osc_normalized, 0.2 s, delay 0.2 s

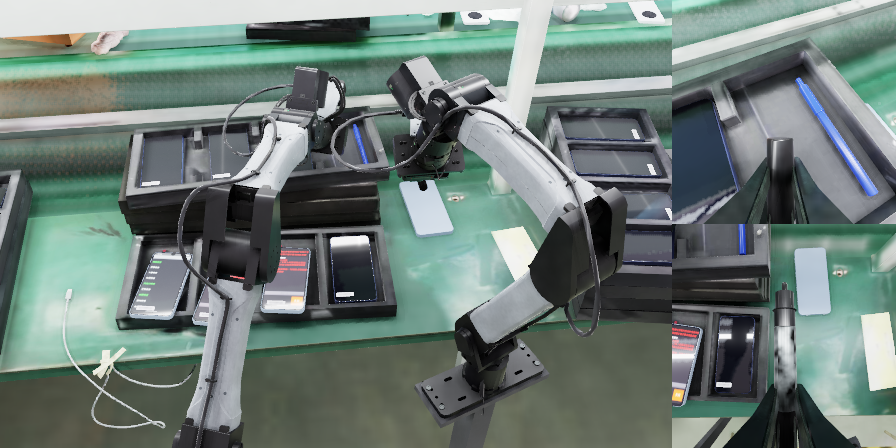R 249 -239 265, 47 -18 -87, -34 -94 1, 13. L 491 -192 196, 57 -54 -62, -68 -73 1, 15. Camera -477 270 991, 65 -32 -69, -44 -90 0

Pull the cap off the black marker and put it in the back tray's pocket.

[0.000, 0.000, 0.000, 0.000, 0.000, 0.000, 0.89, 0.018, -0.010, -0.076, 0.004, 0.011, -0.013, 1.00]
